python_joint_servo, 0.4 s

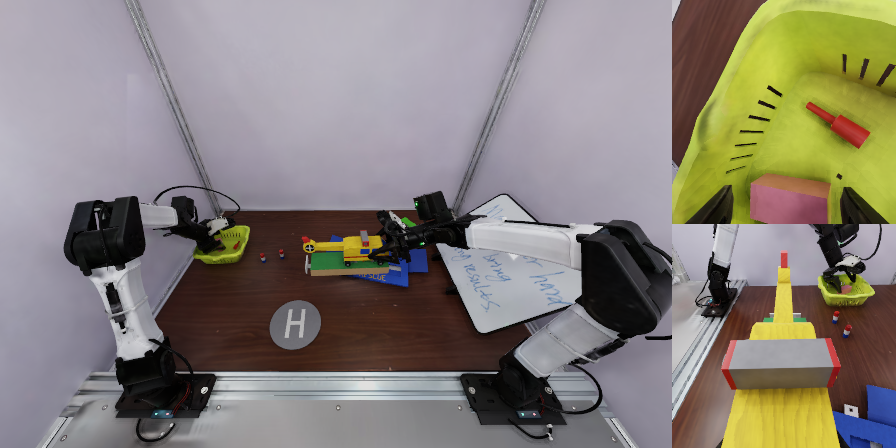R joints 29 88 59 -10 -58 -34, 266 -93 210, -4 94 -34, 100 4 -2, 44. L joints 14 118 80 -22 20 72, 487 462 44, 53 -22 -82, -78 -50 -37, 68. Camera -171 0 651, 78 1 -63, 0 -100 -1
right.servo_j([0.502, 1.541, 1.031, -0.182, -1.012, -0.586])
right.gripper.move(0.044)
left.servo_j([0.243, 2.064, 1.391, -0.391, 0.347, 1.257])
left.gripper.move(0.068)

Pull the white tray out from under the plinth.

right.servo_j([0.507, 1.539, 1.032, -0.186, -1.012, -0.588])
right.gripper.move(0.000)
left.servo_j([0.237, 1.949, 1.397, -0.516, 0.387, 1.247])
